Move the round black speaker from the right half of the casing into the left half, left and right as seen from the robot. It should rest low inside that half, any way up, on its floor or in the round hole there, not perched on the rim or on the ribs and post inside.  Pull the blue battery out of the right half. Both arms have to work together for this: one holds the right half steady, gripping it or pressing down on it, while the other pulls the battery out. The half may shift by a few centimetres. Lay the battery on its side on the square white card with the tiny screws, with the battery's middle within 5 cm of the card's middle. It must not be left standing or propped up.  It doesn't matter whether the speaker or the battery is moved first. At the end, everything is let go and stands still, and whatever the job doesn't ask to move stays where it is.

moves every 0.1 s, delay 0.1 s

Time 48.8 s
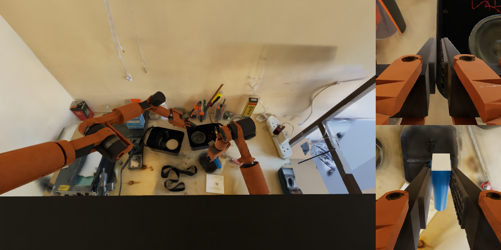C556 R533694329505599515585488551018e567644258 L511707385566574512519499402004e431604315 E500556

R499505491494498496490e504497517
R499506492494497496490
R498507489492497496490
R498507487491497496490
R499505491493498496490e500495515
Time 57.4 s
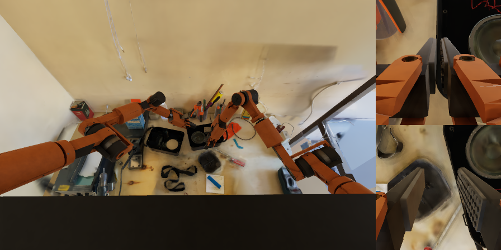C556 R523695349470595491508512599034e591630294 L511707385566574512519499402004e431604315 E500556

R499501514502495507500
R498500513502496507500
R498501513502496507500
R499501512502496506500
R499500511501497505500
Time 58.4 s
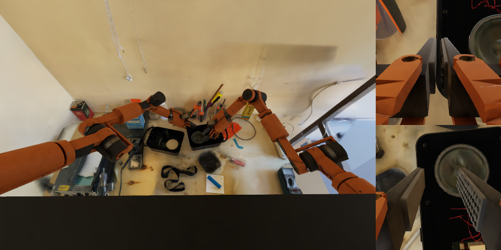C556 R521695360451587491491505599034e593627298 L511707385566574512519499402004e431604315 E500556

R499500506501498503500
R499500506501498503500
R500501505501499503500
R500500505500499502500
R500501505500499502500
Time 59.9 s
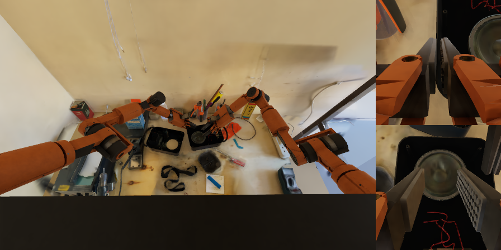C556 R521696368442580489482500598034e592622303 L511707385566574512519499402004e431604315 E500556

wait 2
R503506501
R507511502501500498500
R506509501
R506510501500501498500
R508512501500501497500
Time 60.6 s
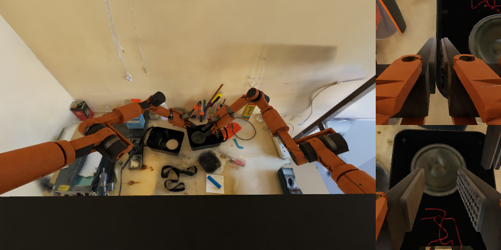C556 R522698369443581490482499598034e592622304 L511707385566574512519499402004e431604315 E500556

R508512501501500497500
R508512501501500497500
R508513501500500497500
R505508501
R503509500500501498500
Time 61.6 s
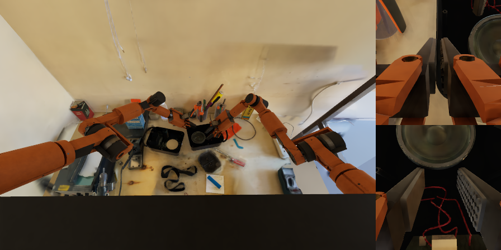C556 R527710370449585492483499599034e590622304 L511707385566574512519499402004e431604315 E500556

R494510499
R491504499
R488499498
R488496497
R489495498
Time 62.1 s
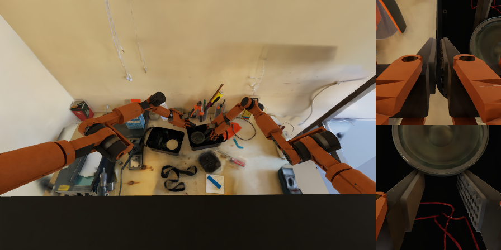C556 R523713369449586492483499599034e587621304 L511707385566574512519499402004e431604315 E500556

R494492499
R498488500
R498487499e499502497
R498487499e498502497
R495488499
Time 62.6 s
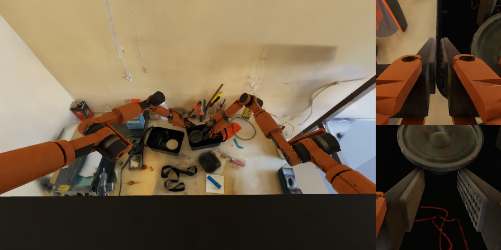C556 R521707369450586493483499599034e586622303 L510707386566574512519499402004e431604315 E500556

R493489499
R494493499
R494496498
R495497498
R495498498
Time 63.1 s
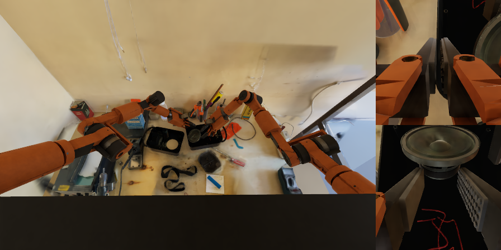C556 R519703369450586493483498599035e586622303 L509707386566574513519500402004e430604315 E500556

R494498498
R494498498
R494498498
R494498498
R495499499
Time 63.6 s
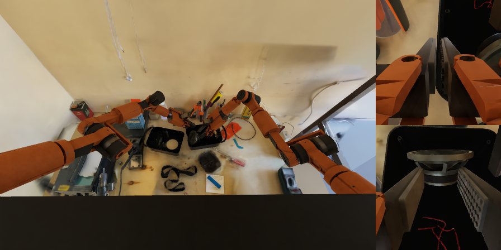C556 R516702368449586493483498599035e585622302 L509707386566574513519500402004e430604315 E500556

R496500500
R496500499
R498500499
hold
hold
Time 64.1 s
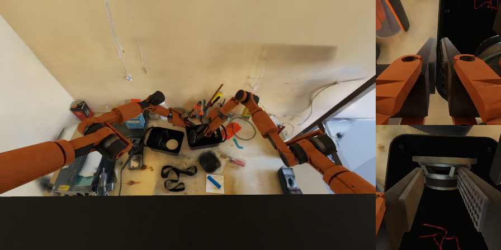C556 R514701368449585492483499599035e584622302 L509707386566574513519500402004e430604315 E500556

hold
R500500500500500498538 L499498500500500500518
R500500500500500497538 L497496499500500500518
R500499500501500496527 L494493499500500500515
R501497500501500494509 L491489498
R501497500500500496500 L494492499
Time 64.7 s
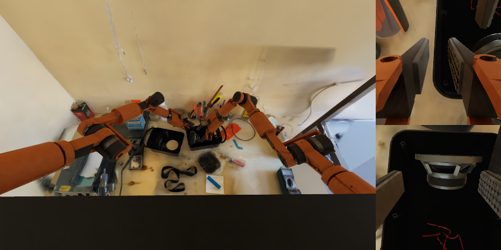C556 R514702369453588493484500599071e582619304 L509705388566574512518500402020e429602318 E500556

R500496500500500497500 L495491499
R500498500501500496500 L492490498
R500497500501500496500e497503499 L491487498e456538484
R501497500501500496500e499511499 L492487498e450547483
Re498510500 L494496493e469528491
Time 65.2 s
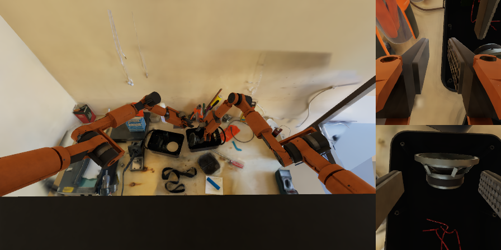C557 R514709364459591493482499598071e580623299 L505707383567573514521499402020e422612308 E500556

R501500501500500497500 L491497496
R500500500500500497500 L490492498
R500499500501500497500 L491491498
R501499500501500497500 L490492498
R500500500500500497500 L490491498
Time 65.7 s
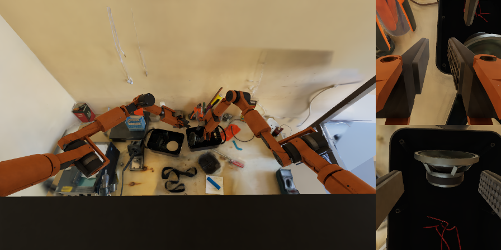C556 R510701368463593494482499598071e574617304 L496695385566574513520500402020e405612309 E500556

R500500500500500497500 L489492498
L493496498
R501500501501500498500 L492496498
R501500500501500497500 L489494498
R501500500 L488494498
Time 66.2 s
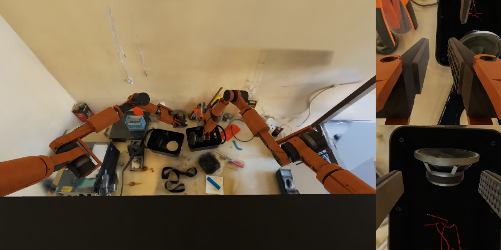C556 R510701368467594494482500598071e573616305 L491691384566574513520500402020e399614308 E500556

R501499500500500497500 L488494498
R501499500501500496500 L488493497
R500499501501500497500 L488493497
R500500501501500497500 L489495498
R500499500501500497500 L489495498
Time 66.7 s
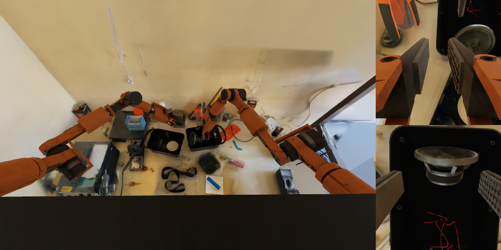C556 R510701368471595495482500598071e572616305 L485687383566574513520500402020e391614306 E500556

R500499500501500497500 L488494498
R501500501501500497500 L488494497
R501499500500500496500 L487494497
R500499500500500496500 L487495497
R500499501501500497500 L488494498
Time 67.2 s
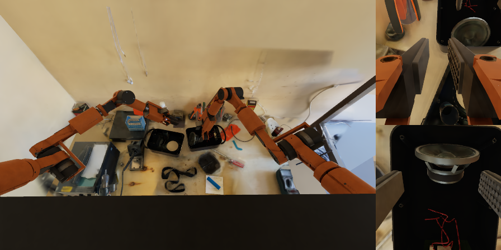C556 R510700368475597495482500598071e570615306 L479684382566574513519501402020e385614305 E500556

L489495498
R501499501501500497500 L489495498
R501499500501500496500e491499498 L489494497
R500499500501500497500 L489495498
R500499500501500497500 L489495498
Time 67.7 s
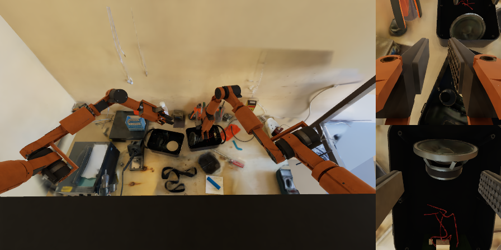C556 R511699369480598497482499598071e568614306 L473680381566574514519501402020e379614303 E500556

R501499501501500497500 L490496498
L491496498
R500499501501500498500 L492496498
L496499499
L496499499
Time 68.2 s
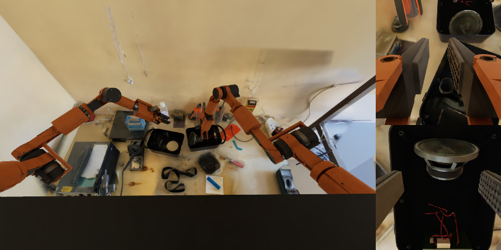C556 R511699368482598497482500598071e567613306 L469678380566574514519501402020e375613302 E500556

R501500500500500498500 L495497499
L494498499
L495498499
R500501500500500498500 L495498498
L496499498
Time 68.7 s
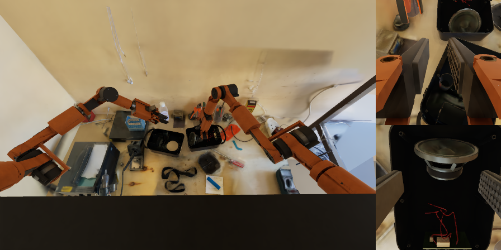C556 R510699368484599497482500598071e566613306 L466676379566574514519501402020e373613301 E500556

L496499499e500503497
L496499499
R500500500 L497499499
R501500500501500499500 L497499499
L498499499
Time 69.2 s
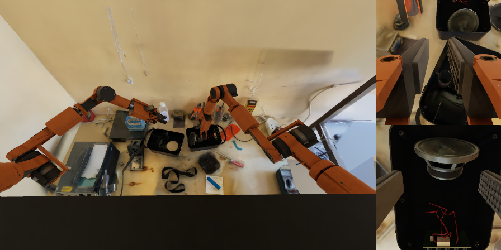C556 R510699368485599498482500598071e565612306 L465675379566574513520500402020e372613300 E500556

L497500500
R500500500500500499500 L497499500
Re494498499 L497498499
L496499499
R500501500500500498500 L496499499
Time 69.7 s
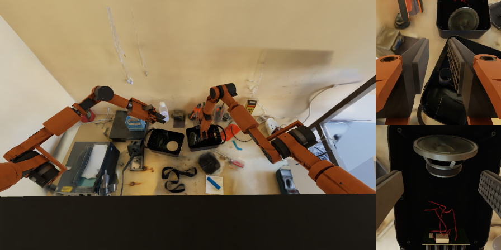C556 R511699369486599498482499598071e564612306 L463674379566574514520501402020e371613300 E500556

L497499499
hold
hold
hold
hold
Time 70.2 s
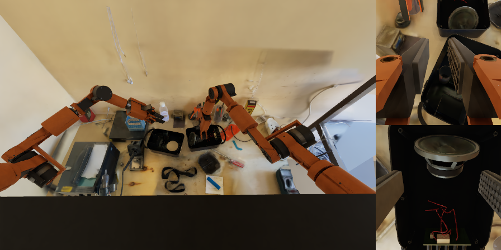C556 R511699368488599498482500598071e563612306 L462674378566574514520501402020e370613300 E500556

hold
hold
hold
R500506501500501498500
R500511502501501497500
R498509502501501498500
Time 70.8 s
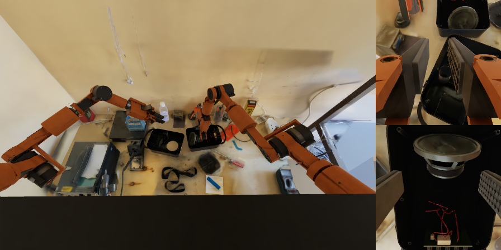C556 R511701368489599498483500598071e562611306 L462674378566574513520500402020e370613300 E500556

R499509501500501497500
R499510501500501497500
R498509502501501498500
R499508502501501498500
R499507501500501498500
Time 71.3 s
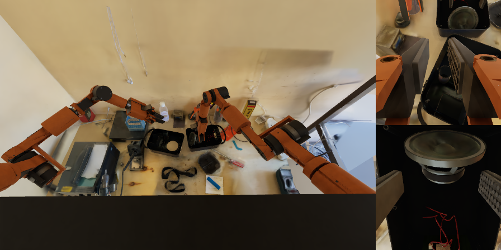C556 R510706369494600499485500599071e557608307 L462674378566574513520500402020e370613300 E500556

R500506501500501498500
R500506501
R499505501
R499505500500500499500
R498505500
